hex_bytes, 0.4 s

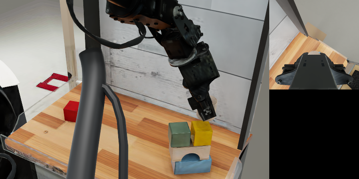R 107 312 438, 43 90 6, 8 3 -100, 28. Camera 436, 0 54 84, 100 0 0

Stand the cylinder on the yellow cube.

7FD8038038018087F5B43
